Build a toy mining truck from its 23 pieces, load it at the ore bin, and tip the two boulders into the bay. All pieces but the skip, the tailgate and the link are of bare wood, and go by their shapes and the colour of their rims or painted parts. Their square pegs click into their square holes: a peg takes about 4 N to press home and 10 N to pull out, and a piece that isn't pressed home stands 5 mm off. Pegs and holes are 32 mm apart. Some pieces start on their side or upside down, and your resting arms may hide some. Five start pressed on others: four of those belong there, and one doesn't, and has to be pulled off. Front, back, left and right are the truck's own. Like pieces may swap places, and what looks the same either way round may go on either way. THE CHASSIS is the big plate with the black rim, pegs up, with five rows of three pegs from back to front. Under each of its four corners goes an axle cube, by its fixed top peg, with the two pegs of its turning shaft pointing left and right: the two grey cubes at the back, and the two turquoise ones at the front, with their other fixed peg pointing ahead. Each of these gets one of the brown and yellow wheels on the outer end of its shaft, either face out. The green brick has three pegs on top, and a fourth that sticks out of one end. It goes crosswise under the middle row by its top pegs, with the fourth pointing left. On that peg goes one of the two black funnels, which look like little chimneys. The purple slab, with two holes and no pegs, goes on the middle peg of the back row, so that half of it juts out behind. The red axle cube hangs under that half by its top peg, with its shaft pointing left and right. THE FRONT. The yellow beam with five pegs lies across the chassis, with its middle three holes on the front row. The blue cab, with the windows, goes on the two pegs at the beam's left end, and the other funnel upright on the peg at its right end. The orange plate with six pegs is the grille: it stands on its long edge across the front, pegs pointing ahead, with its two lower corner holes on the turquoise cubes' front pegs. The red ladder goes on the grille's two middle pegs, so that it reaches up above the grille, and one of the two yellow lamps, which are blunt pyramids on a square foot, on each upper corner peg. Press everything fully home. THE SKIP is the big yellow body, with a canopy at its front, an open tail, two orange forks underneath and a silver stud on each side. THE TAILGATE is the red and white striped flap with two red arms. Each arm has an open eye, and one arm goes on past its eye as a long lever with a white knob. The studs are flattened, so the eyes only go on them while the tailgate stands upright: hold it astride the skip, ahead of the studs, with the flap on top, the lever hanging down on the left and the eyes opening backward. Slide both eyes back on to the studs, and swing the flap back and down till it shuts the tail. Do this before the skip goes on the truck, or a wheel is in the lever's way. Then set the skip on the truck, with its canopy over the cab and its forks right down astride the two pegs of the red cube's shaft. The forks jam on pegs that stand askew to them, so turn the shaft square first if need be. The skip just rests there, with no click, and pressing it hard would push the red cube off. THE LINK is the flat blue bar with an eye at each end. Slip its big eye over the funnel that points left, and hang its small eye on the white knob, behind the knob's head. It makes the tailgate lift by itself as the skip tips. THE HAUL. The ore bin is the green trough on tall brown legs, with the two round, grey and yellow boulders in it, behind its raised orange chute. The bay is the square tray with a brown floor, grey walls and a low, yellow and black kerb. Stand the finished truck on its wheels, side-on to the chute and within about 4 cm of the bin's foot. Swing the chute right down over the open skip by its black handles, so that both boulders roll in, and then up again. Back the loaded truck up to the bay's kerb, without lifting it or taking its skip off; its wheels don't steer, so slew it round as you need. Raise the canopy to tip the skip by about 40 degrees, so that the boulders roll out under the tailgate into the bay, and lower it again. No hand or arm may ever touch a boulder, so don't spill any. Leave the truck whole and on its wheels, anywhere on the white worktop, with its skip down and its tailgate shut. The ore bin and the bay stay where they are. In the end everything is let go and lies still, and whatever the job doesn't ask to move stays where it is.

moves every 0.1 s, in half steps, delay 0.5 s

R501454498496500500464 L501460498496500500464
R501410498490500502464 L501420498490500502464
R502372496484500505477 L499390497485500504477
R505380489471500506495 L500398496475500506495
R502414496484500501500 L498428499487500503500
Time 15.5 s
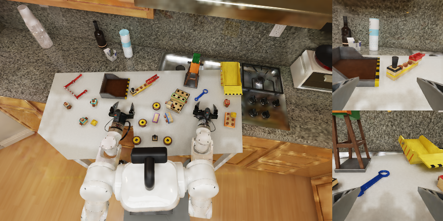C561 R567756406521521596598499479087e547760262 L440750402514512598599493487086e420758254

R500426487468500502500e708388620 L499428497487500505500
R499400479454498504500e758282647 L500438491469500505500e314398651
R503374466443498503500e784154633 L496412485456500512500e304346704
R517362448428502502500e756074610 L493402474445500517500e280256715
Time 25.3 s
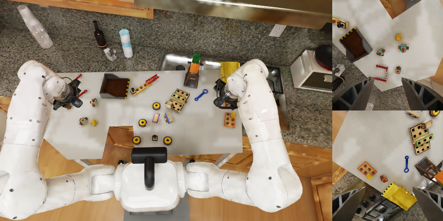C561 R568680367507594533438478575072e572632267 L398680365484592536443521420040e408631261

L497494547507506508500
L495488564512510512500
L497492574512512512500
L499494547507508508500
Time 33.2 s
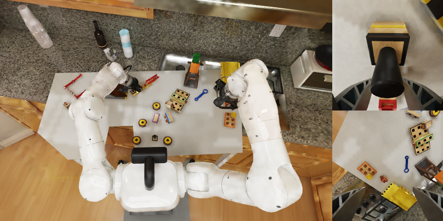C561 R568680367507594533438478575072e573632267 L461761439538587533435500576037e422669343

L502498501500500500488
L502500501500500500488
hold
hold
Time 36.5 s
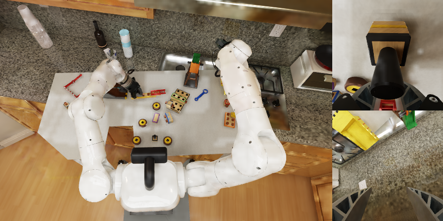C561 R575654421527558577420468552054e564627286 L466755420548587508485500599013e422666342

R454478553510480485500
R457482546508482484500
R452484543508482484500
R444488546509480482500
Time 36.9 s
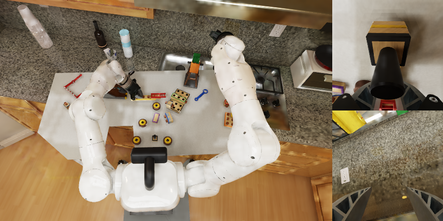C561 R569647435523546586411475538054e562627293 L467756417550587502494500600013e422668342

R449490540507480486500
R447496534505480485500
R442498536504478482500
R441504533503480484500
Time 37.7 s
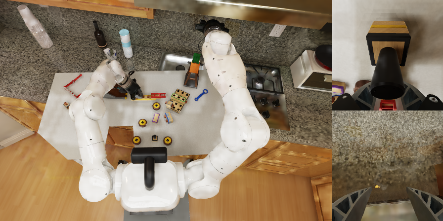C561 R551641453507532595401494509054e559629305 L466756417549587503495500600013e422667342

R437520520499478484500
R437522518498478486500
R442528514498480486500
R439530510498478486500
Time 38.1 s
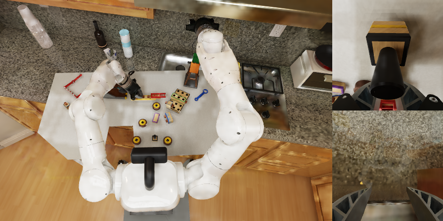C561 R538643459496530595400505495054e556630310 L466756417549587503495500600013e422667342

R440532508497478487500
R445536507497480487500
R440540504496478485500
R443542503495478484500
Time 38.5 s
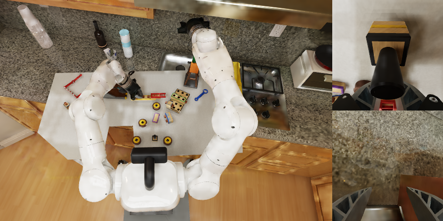C561 R527647462485532594403515480054e554632315 L466756417549587503495500600013e422667342

R449542499494480486500
R449546495494480486500e494514522
R451550496494480486500e494516522
R451552491493480488500
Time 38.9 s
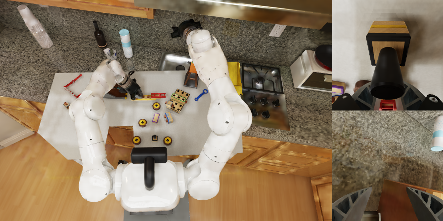C561 R517653464476535591408523467054e552634319 L466756417549587503495500600013e422667342

R453554488494480486500
R455554487492480485500
R461558485489480486500
R465558485491480487500
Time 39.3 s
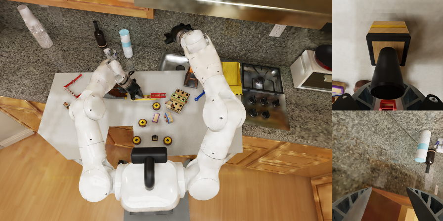C561 R504664463466543584419531451054e548636324 L466756417549587503495500600013e422667342

R466558483491482487500
R468562480489482486500
R469562476490480484500
R476562477490482484500
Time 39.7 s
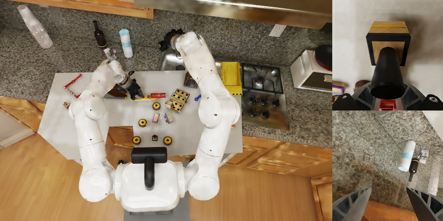C561 R495675461458551575430535437054e545639328 L466756417549587503495500600013e422667342

R477562473487482485500
R478564472487482485500
R482562473489482486500
R485562468487482487500e492520516
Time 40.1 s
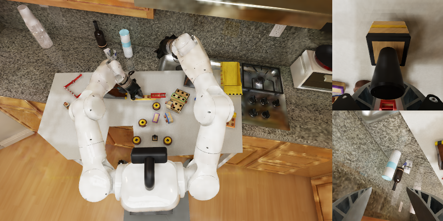C561 R488687457454561565443537426054e542642332 L466756417549587503495500600013e422667342

R490562466485484486500
R487558467487484487500
R491560464487484485500
R498562463486484484500
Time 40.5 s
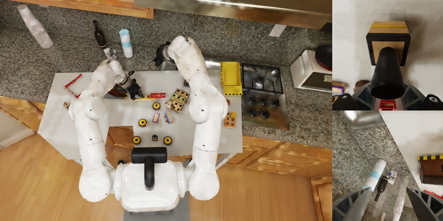C561 R483700451454571553458535416054e538645335 L466756417549587503495500600013e422667342

R498560463486484484500
R502558463486486484500
R505558458485486486500
R506554461485486486500
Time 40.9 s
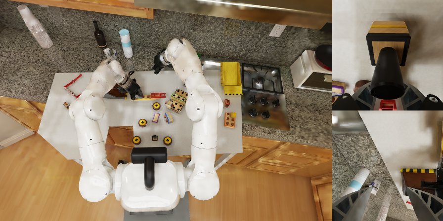C561 R481713444456580540471530409054e535649338 L466756417549587503495500600013e422667342

R510554458484486483500
R511550459486486484500
R511544463487488487500
R509528478491492491500
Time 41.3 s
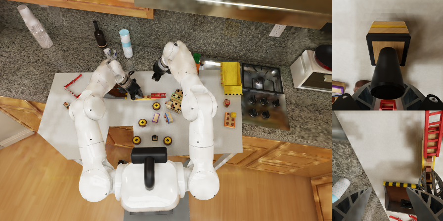C561 R481725436461588526485522404054e532653341 L466756417549587503495500600013e422667342

R507522481493494492500
R510520480493494492500
R508522479493494492500
R508518484494494495500
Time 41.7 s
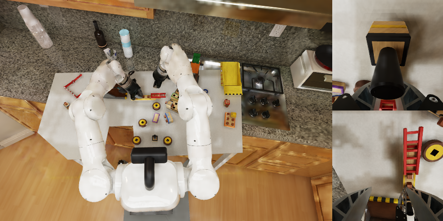C561 R483735427469594513496512401054e529657343 L466756417549587503495500600013e422667342

R507514486494496495500
R506512487496496496500
R503510490496496496500
R505512489496496496500
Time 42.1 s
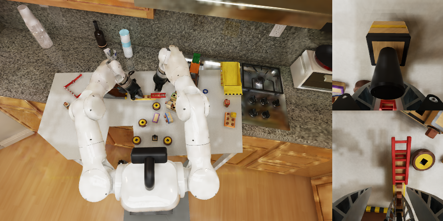C561 R485740423474596506501506400054e527659344 L466756417549587503495500600013e422667342

R505512489498498495500e503504504
R504508491
R496502494
hold
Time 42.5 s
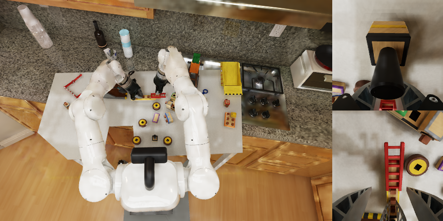C561 R486743420477597501504502400054e526661344 L466756417549587503495500600013e422667342

hold
hold
hold
hold
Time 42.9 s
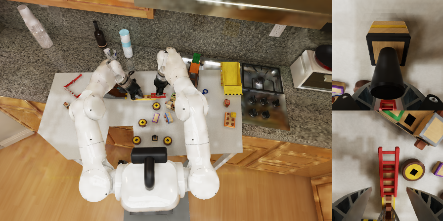C561 R487745418479598499505500400054e526661345 L466756417549587503495500600013e422667342

hold
L500508500498500499490
L500516500
L498520499496502498490
L498518499
L499514502496500498490
L502512501
L502514501
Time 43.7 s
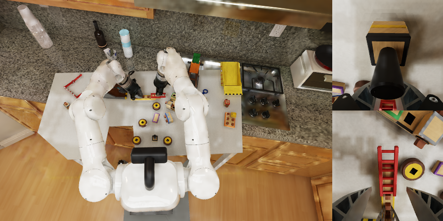C561 R487745418479598499505501400054e526661344 L466757417549587502494501600013e423668343

L503510499
L503506499
L503506499
L501506498
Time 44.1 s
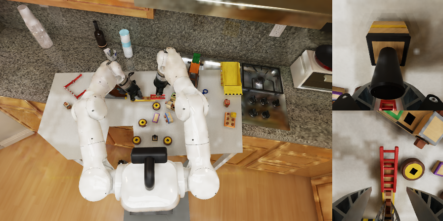C561 R487745418479598500505501400054e526661344 L466760417550587500495503600013e423671344

L501506498
L501506498
L501506498
L501504498
L501504498
L501506498
L501506498
L501504498
L501504498
L501506498
R490506502497500501500 L501506498
R481512502 L501504498
R479532501 L501504498
R487540500 L501506498
R492538498 L501506498
R491532496 L501504498
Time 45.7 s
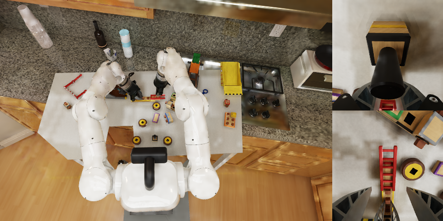C561 R487745418479598499505500400054e526662345 L466761417550587500495503600013e423672344

R491528496 L501504498
R494526495 L501504498
R496520496 L501506498
R493518496 L501506498
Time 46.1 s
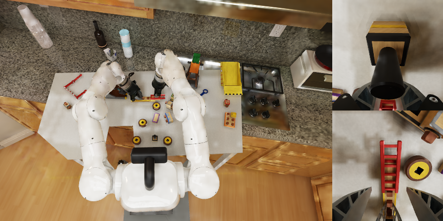C561 R484750419479598499505500400054e524665346 L466761417550587500495503600013e423672344

R493518496 L501504498
R495516497 L501504498
R496512498 L501506498
R496512496 L501506498
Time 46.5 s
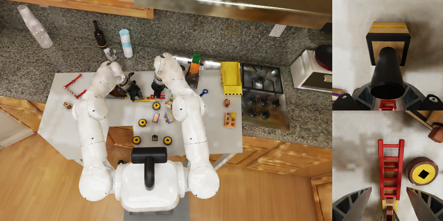C561 R483755419479598499505500400054e524667347 L466761417550587500495503600013e423672344

R496510496 L501504498
R497506496 L501504498
R496504498497500501460 L501506498
R496504498497500501460 L501506498
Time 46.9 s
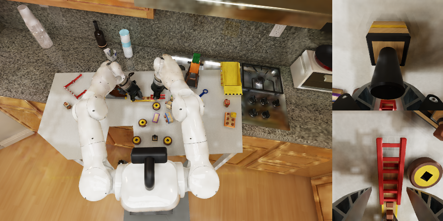C561 R483757419479598499505500400054e524668347 L466761417550587500495503600013e423672344

R498504499500500500460 L501504498
R500502500500500500470 L501504498
R500502500500500500470 L501504498
R500502500500500500470 L501504498
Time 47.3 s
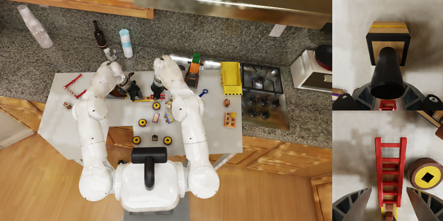C561 R482758419479598499505500400048e524668347 L466761417550587500495503600013e423672344

L501506498
L501506498
L501504498
L501504498
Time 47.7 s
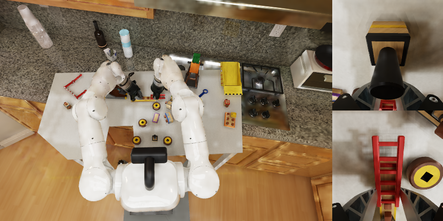C561 R482758418479598498505499400031e524669347 L466761417550587500495503600013e423672344

L501504498
L501504498
L501504498
L502504496
L502504496
L502504496
L501504498
L501504498
L501504498
L500510496
L497514492496500503490
R500496500 L498518490
R500492500 L497520487
R500488500 L497524487
R500484500 L496526485494500504490
R499480502 L496526485494500504490
R499478502 L495524487494500504490
R499474502 L495524487
R499478502 L495524487
R499474502 L495524487
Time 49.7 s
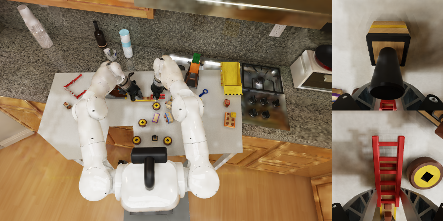C561 R482758418479598498505499400031e524669347 L466761417550587500495503600013e423672344

R499470502 L495524487
R499476502 L495524487
R499478502 L496518489497502501490
R498474499 L499512493
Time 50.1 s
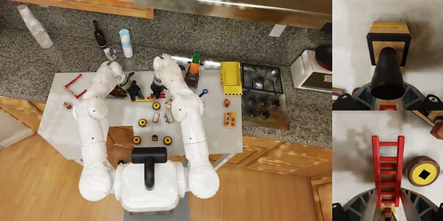C561 R482756418480598498505499400031e523668347 L466761417550587500495503600013e423673344

R499478502 L500508496499500502490
R499486502 L501504498500500500490
R501492498 L501502498
R501492498 L499504497
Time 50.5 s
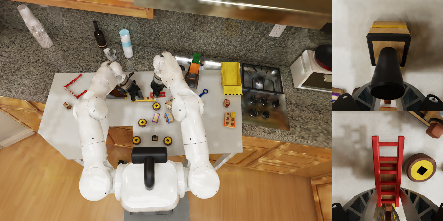C561 R482753418479598498505499400031e523667347 L466761417550587500495503600013e424673344

R501492498 L499504497
R500494500 L499504497
R500496500 L499504497
L499504497
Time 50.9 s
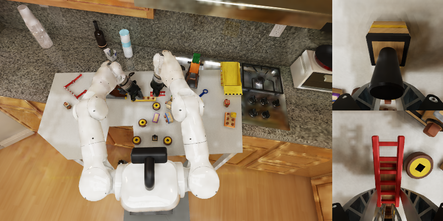C561 R482751419479598498505499400031e523667346 L466761418550587500495503600013e424673344

L499504497
L499504497
L499504497
L499504497
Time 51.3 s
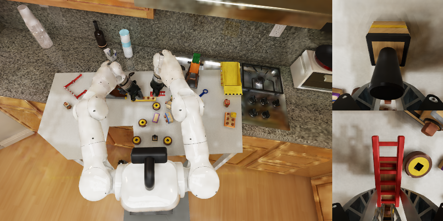C561 R482750418479598498505499400031e523666346 L466761418550587500495503600013e424673344

L499504497
L499504497
L499504497
L499504497
L499504497500500500525
L499504497500500500525
L499502497500500500519
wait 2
L497498501
hold
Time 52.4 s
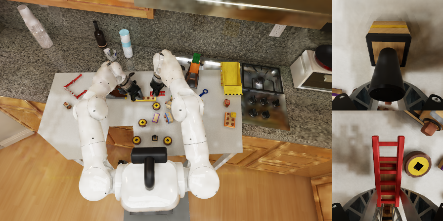C561 R482750418479598498505499400031e523666346 L466761417550586500495503600025e424673344

R518462495 L479464501
R536422491500502500490 L462430501
R553432488502504501490 L465420503
R563470480500504500490 L483432498
R570492472498504499490 L491440491
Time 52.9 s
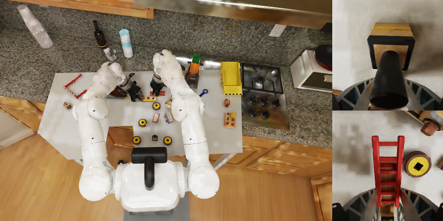C561 R482750418479598498505499400031e524665346 L466762417550586500495503600036e423672344

R545492482 L492462494
R546496483498504499490 L489466486
R558500477 L485462472
R575496479500504500490 L482450469
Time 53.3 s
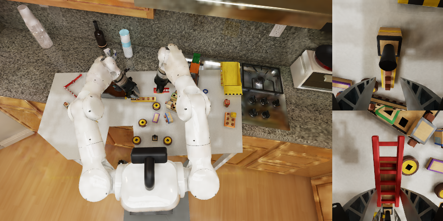C561 R490738416479598499503500400031e528657342 L461750416550586500495503600036e421668342

R546498485 L489466477
R546500483500504500490 L486474471
R557500479 L479472461
R576500477501504498490 L474466458
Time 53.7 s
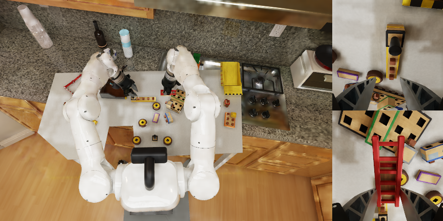C561 R500737412479598499501499400031e535650338 L458742414550586500495503600036e419662339

R546502483 L486478471
R546502483498504499490e536494486 L490506475
R558502482e544494484 L488526474
R571502479500506500490 L483534467
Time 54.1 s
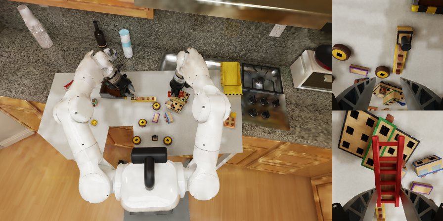C561 R512736409478598500498500400031e542645334 L455735408550587500495503600036e415655333

R543502485 L489520477
R548502484 L499506488
R559504480499502502490 L503498499
R575504479500506500490 Le493506501
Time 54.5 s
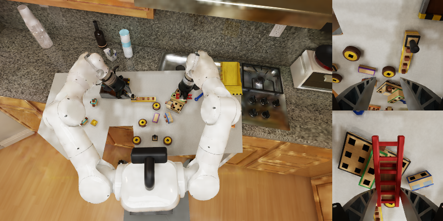C561 R524736405479598500496499400031e549642330 L451733402550587500495503600036e411650327

R546504485 Le493506501
R546502485
R559504480500502500490
R573504478500506500490
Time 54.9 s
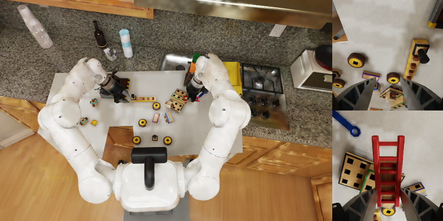C561 R535736402479598501494500400031e556641327 L449737398550587500495503600036e408650325

R546502485
R547504485500504500490
R559506480
R574506476500504500490
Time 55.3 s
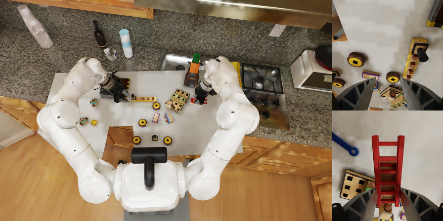C561 R546737398479598502492500400031e562640323 L449736399550586500495503600036e407650325

R546502485
R546504485499504502490
R558506482500504500490
R576510477498506499490
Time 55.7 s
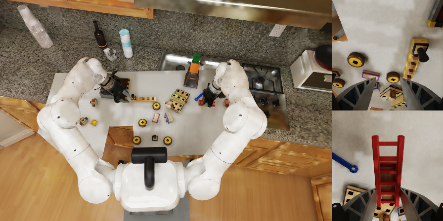C561 R557737395479598503489500401031e567640319 L450736399550587500495503600036e407650325

R549504486
R549508486500504500490
R559512484
R570514481500506500490
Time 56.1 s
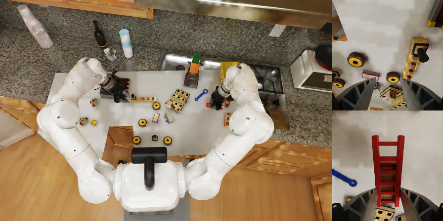C561 R568739391478598503487500401031e572641316 L449736399550587500495503600036e407650325

R549508486
R537514489
R531518491
R529522490500504500490e502504505
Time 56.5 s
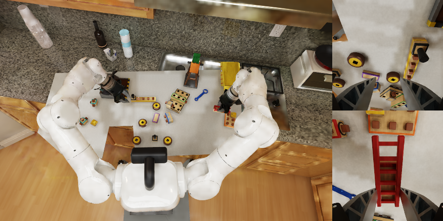C561 R579740388478598503484500401031e577643314 L449736399550587500495503600036e407650325

R524518492e499502506
R519514494
R515512496
R515512496
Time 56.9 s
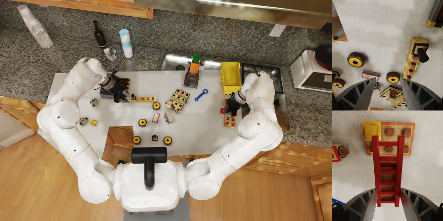C561 R588742385478598504482500402031e580645313 L449736399550587500495503600036e407650325

R515512496
R516512495
R516510495499502497490
R511506496
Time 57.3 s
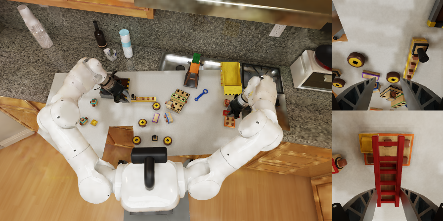C561 R592746384478597504481500402031e581646313 L449736399550587500495503600036e407650325

R505504498
R503504499
R503502499
hold
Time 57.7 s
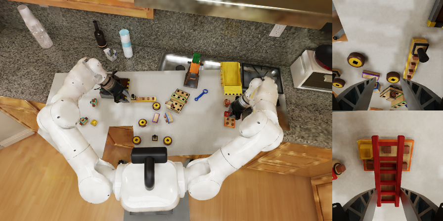C561 R595748383478597504481500402031e582647313 L449736399550587500495503600036e407650325

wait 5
R507508499
R512512499502500501490
R512514499
R510512498
R509512500
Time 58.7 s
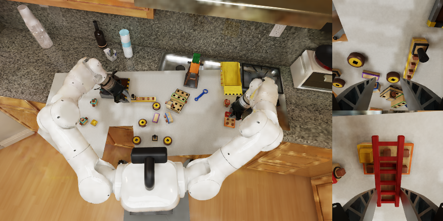C561 R596749383479598504480500402031e582648314 L449736399550587500495503600036e407650325

R512512499
R512510499502502501490
R506506501
hold
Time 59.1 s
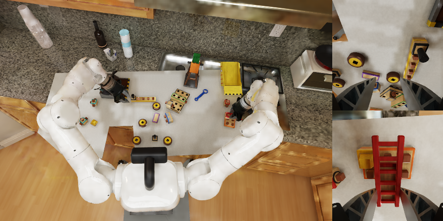C561 R598751383479598505480500402031e583649314 L449736399550587500495503600036e407650325

hold
hold
R497500501
R496500498
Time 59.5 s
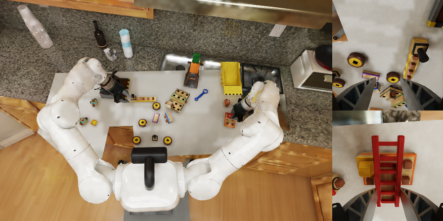C561 R600753382479598505479501402031e584650314 L449736399550587500495503600036e407650325

R496502498
R498504499
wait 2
R499504497
R499504497
